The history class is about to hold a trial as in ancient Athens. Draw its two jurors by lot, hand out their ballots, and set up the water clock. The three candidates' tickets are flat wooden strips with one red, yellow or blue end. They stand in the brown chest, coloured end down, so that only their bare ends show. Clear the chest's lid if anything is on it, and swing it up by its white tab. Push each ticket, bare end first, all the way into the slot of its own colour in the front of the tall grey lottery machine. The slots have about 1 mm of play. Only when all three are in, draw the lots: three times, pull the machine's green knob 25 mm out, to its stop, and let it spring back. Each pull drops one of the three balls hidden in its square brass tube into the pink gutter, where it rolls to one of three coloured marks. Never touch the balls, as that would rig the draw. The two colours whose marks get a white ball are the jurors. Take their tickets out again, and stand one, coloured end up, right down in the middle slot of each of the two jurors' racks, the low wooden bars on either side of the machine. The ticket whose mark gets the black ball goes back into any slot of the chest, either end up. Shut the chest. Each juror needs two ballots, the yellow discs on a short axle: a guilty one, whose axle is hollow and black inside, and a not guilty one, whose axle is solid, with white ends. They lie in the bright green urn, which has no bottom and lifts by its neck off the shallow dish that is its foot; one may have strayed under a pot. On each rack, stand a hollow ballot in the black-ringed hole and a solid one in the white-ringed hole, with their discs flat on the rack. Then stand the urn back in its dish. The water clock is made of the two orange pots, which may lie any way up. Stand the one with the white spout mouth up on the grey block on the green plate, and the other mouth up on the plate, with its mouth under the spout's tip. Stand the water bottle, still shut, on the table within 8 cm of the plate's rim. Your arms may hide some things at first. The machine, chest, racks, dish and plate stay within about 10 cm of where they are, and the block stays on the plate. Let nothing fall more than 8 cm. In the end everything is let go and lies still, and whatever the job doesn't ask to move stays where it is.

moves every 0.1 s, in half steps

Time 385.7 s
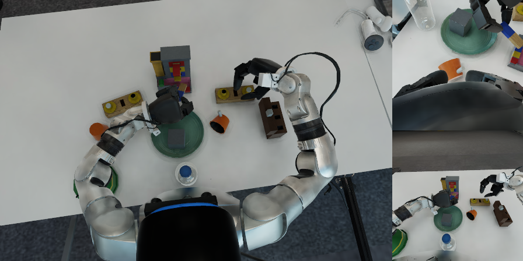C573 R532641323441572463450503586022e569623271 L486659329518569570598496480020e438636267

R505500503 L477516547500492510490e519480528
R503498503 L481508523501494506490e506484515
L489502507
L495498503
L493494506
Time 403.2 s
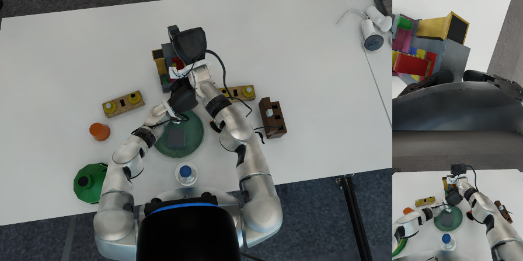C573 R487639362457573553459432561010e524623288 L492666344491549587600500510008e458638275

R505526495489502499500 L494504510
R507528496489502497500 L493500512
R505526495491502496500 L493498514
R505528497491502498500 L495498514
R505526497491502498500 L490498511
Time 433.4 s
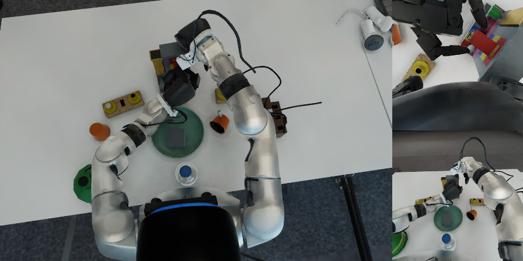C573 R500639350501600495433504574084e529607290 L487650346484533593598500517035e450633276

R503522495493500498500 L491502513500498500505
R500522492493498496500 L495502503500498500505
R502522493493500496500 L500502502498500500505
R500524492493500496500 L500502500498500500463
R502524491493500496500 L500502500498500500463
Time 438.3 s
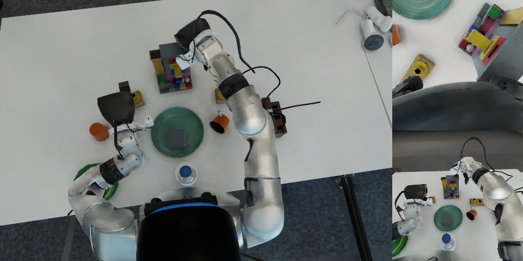C573 R500639350500600496433503574084e528607290 L450649321504585553495447585021e433641257

R502524491493498496500 L429528528482460436490
R502524491493498496500 L441542529486468450490
R504524493493500496500 L456554523487478464490
R504524493493500496500 L479540514494490483490
R504524493493500496500 L491520506497498495490
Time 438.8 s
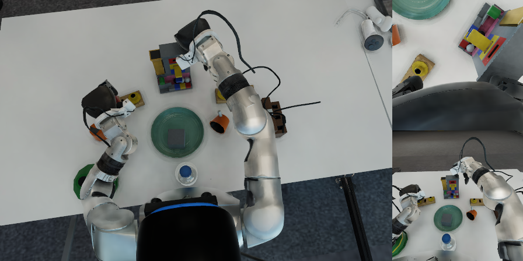C573 R500639350500600496433503574084e528607290 L439657326520585548462462584021e437645257

R502524491493498496500 L500506500
R502524491493498496500 L504504499
R502524491493498496500 L504504499
R504524493493500496500 L504504499
R504524493493500496500 L504504499
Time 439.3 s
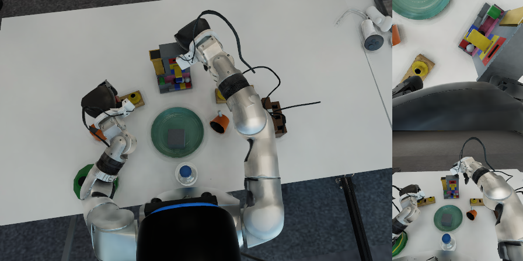C573 R500639350500600496433503574084e528607290 L439657326521585548462462585021e437645257

R504524493493500496500 L504504499
R502524491493498496500
R502524491493498496500
R502524491493498496500
R504524493493500496500
R504524493493500496500 L502504500500498498490
R504524493493500496500 L504510499499496496490
R502524491493498496500 L502512500499496496490
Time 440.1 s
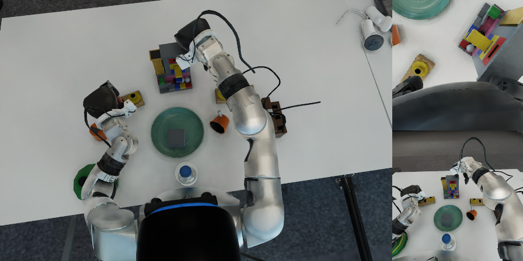C573 R500639350500600496433503574084e528607290 L440658326521586547463462585021e437645257

R502524491493498496500 L500516498
R502524491493498496500 L498516499
R504524493493500496500 L498512500
R504524493493500496500 L493506498
R504524493493500496500 L488502495
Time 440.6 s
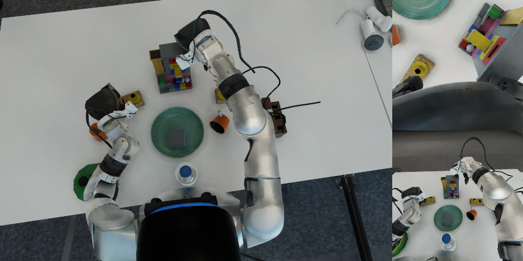C573 R500639350500600496433503574084e528607290 L440661325521586547462463585021e438646256

R502524491493498496500 L488502495
R502524491493498496500 L486502493
R502524491493498496500 L484502492
R504524493493500496500 L492502494
R504524493493500496500 L501504498
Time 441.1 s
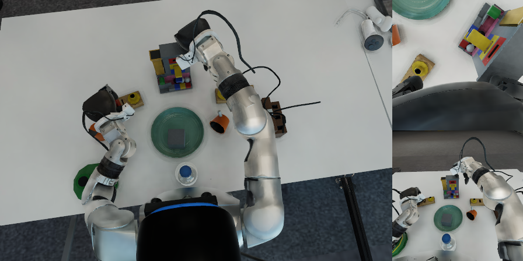C573 R500639350500600496433503574084e528607290 L439661324522586547462463585021e437647255

R504524493493500496500 L508504500
R502524491493498496500 L513502503
R502524491493498496500 L514498505
R502524491493498496500 L516498504
R504524493493500496500 L510500498
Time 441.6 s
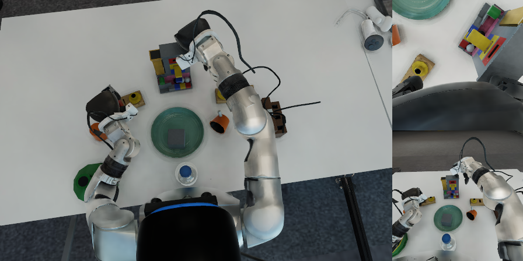C573 R500639350500600496433503574085e528607290 L440662324521586547461463584020e438647255

R504524493493500496500 L504500493
R504524493493500496500 L502502491498502499490
R502524491493498496500 L498504490493500498490
R502524491493498496500 L495504497484500494490
R502524491493498496500 L493506506477498489490
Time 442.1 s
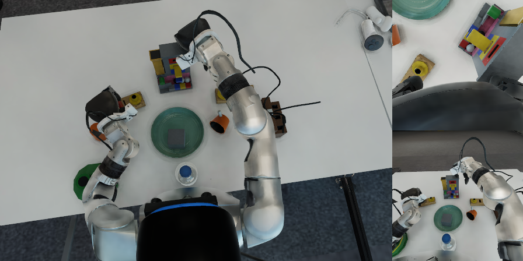C573 R500639350500600496433503574085e528607290 L440661323522587545462466586020e437646255

R504524493493500496500 L494508510476498487490
R504524493493500496500 L495508512474498488490
R504524493493500496500 L493508512474500488490
R502524491493498496500 L494508510474500488490
R502524491493498496500 L495506512474500488490
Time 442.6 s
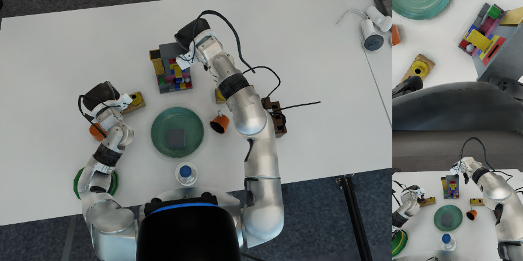C573 R500639350500600496433503574085e528607290 L439662326531591527459486590020e436641262

R502524491493498496500 L493506512472498488490
R504524493493500496500 L493506512475500490490
R504524493493500496500 L494512508482500492490
R504524493493500496500 L495516505488500495490
R502524491493498496500 L497512503493498496490
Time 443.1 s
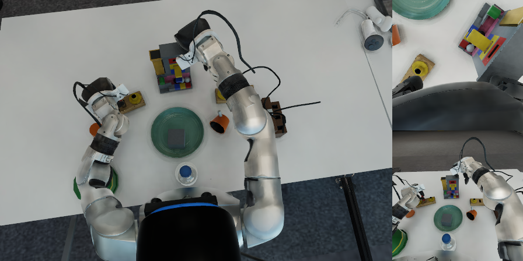C573 R500639350500600496433503574085e528607290 L438664328535592515459501591020e437637266

R502524491493498496500 L497514503
R502524491493500496500 L499516502
R504524493493500496500 L499518502
R504524493493500496500 L500500500500500500490
R504522493493500496500 L500500500
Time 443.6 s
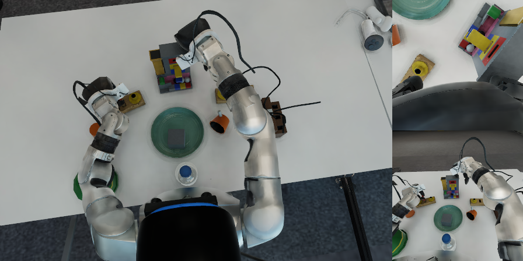C573 R500639350500600496433503574085e528607290 L438664329536592515459501591020e438637267

R502524491493498496500
R502524491493498496500
R502524493493498496500
R504524493493500496500 L500502500500498500523
R504524493493500496500 L500502500500498500523
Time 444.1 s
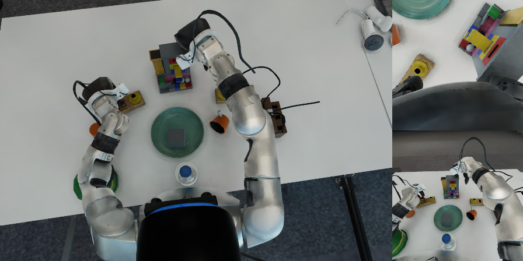C573 R500639350500600496433503574085e528607290 L438665329536592515459501591023e438637267

R502524491493498496500 L500502500500498500519
R504522493493500496500 L500498500500500500513
R504524491493500496500 L500498500502500500509
R504524491493500496500 L500498500502500500508
R504524493493500496500 L500496502502500500507
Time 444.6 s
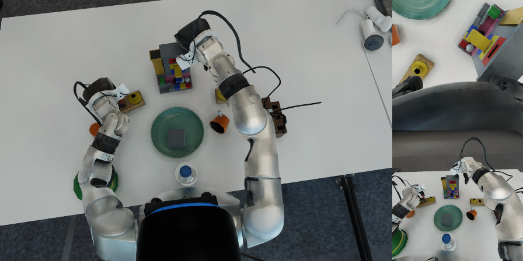C573 R500639350500600496433503574085e528607290 L438665329536592515459501591033e438637267

R504522493493500496500 L499496502500500500506
R502520491493498496500 L498498500500500500505
R502520491493498496500 L496482501500500500505
R502520493493500496500 L496468499500500500505
R502520493493500496500 L495458497500502500505
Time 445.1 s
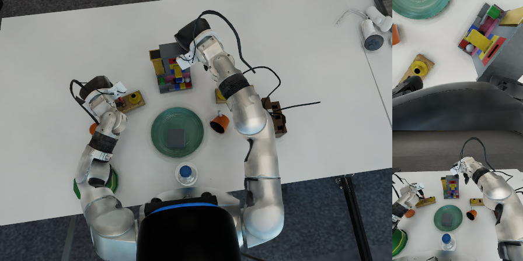C573 R500639351500600496432503574085e528607290 L437662329536592515458501591033e437635267

R502520493493500496500 L495460495500502500505
R502520491493500496500 L498474499500502502505
R502518491495500495500 L500488500500500502505
R502518491495498495500 L527488485508520515505
R504518493495500497500 L552482471515542529505
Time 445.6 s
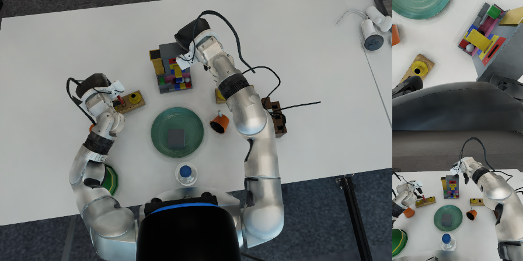C573 R500639350500600496433503574085e528607290 L437657328535592515461500592033e435633267

R505520495493500498500 L572482468522558540506
R504520493493500496500 L579486476523560542506
R504520493493500496500 L576492489525562541506
R500520492493500496500 L572498499525562541505
R502520493493500496500 L571506503523562542505
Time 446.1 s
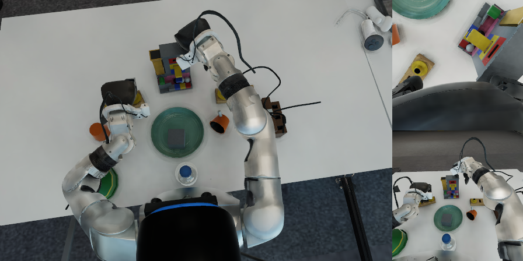C573 R500639350500600496433503574085e528607290 L454655324512597521514478597034e431635261

R502520493493500496500 L570506507523562544505
R502520493493500498500 L566510510523560544506
R502518491493500498500 L567510514523562544506
R502518491493498498500 L566514519523560542505
R504518493495500497500 L567514522523562542505
